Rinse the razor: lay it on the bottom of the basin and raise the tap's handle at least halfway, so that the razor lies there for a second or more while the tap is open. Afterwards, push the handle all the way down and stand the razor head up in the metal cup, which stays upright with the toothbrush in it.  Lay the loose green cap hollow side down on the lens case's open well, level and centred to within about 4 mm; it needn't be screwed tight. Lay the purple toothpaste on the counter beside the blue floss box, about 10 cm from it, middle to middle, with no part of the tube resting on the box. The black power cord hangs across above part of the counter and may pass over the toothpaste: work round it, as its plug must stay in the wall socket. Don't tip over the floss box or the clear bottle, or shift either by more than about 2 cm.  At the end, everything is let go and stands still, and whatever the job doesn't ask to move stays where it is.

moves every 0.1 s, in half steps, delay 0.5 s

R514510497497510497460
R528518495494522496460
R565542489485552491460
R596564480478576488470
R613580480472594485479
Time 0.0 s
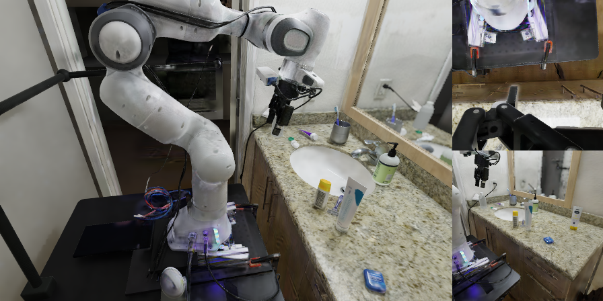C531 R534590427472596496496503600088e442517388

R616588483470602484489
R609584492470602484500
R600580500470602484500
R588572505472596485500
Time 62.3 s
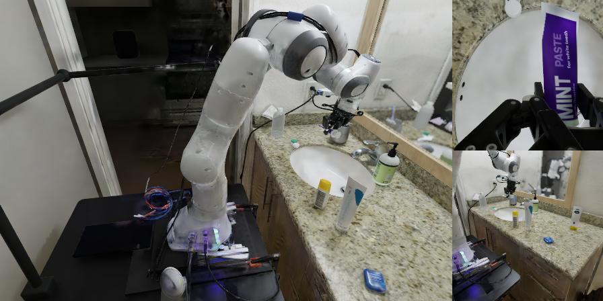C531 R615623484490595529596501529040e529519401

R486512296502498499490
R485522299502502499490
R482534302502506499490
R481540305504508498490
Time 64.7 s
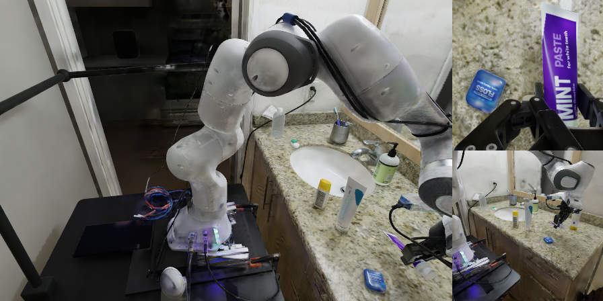C531 R617642343496596529599501511040e524520368

hold
hold
hold
hold
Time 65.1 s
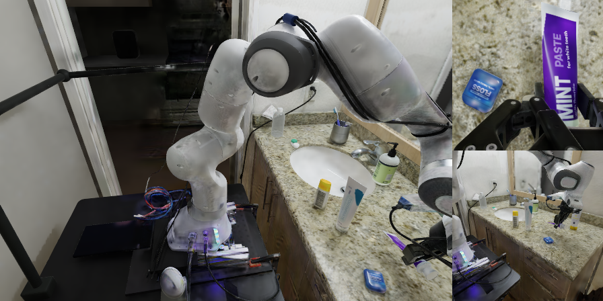C531 R617643343497596529599500512040e524520368

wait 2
R496512502
R497522503
R493544505
R490562506
R490564506
R491558506
R495542504
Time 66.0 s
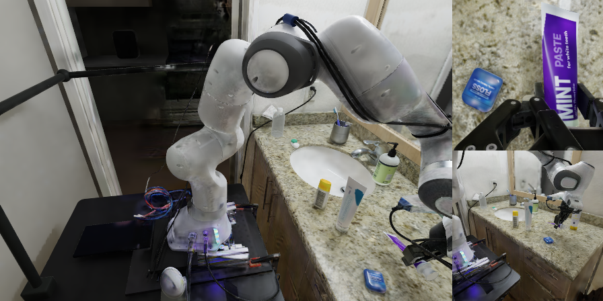C531 R617643343497596529599499512040e524521367

R494528502
R496514502
R494506502
R494502502
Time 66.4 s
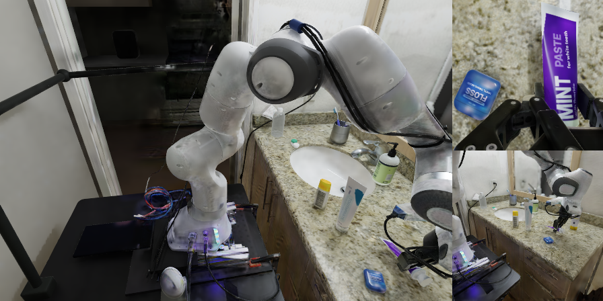C531 R616652344497595530599499511040e526523366

R494502502
R494502502
R494502502
R494500502498498501519
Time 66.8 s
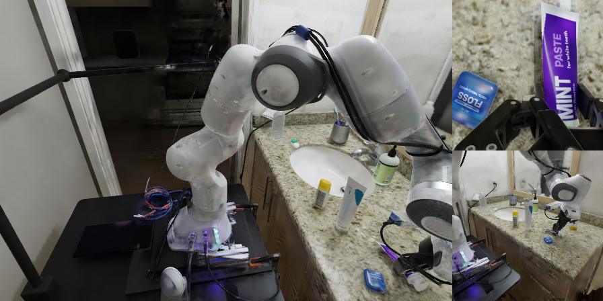C531 R617655344497595530599499511040e528525364

R496500502499498503519
R496498502498500501519
R497498499498500501512
R498486494
R496474491
R497442482
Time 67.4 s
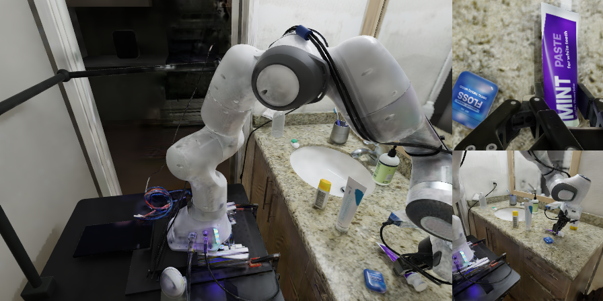C531 R616655344497595530599500512046e528525364

R499416477
R498386473
R499368472
R499384477
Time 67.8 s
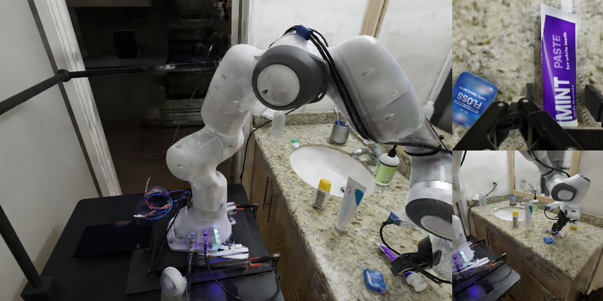C531 R617655344497596529599499513058e528524365

R497406482
R495446489504502505500
R498474494506502504500
R499490498506502504500
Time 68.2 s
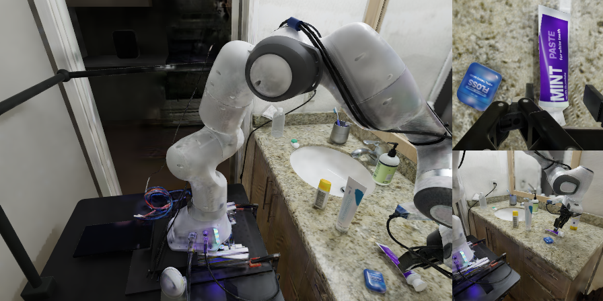C531 R617645341497596528599499513058e525521367

R499496498506502504500
R501496497505502502500
R501496497505502502500
R503496497
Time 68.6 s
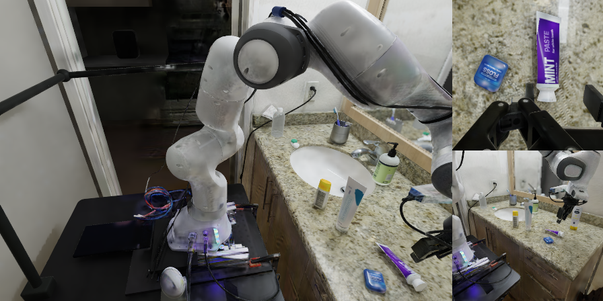C531 R617631339497596527599499513058e521518370

R506498498
R507500501
R508502503
R505502507
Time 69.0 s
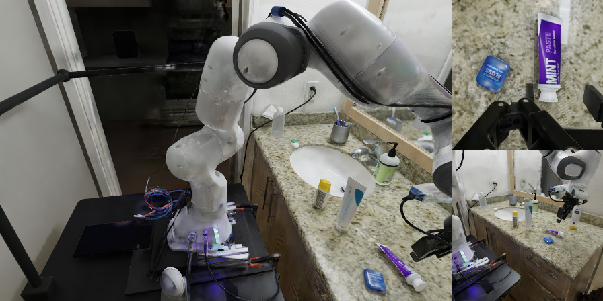C531 R616631338496596527599500513058e520518370

R504500505
R502498504
hold
hold
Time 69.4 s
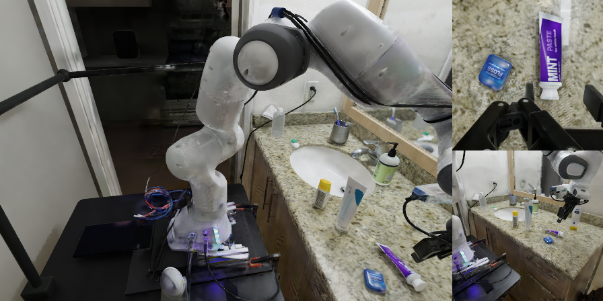C531 R616631338496596529599500513058e521518369

hold
hold
hold
hold
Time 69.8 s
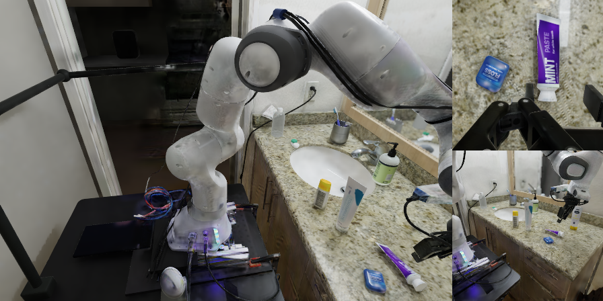C531 R617631338496596529599500513058e521519369

hold
hold
hold
hold
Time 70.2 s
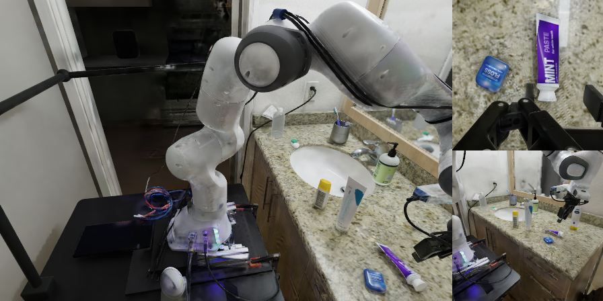C531 R617631338496596529599500513058e521519369

hold
hold
hold
hold
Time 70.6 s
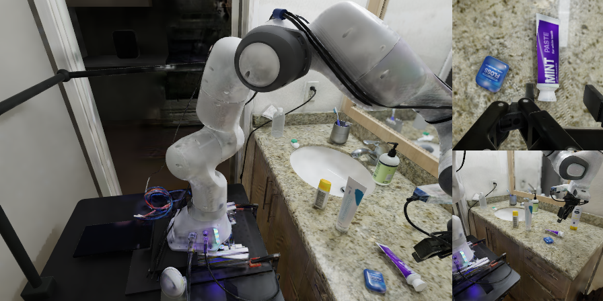C531 R617631338496596529599500513058e521519369

done
